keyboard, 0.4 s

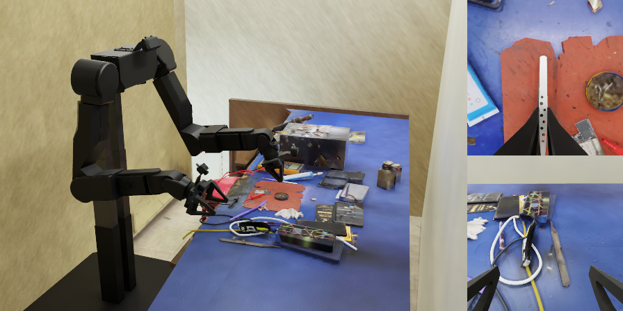R -48 704 1468, 87 35 -34, -36 -2 -93, 99. L 176 757 1817, 36 93 -9, -28 1 -96, 8. Camera 799, 0 34 94, 100 0 0

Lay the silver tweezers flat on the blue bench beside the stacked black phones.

L> a1 r6 w1 x8
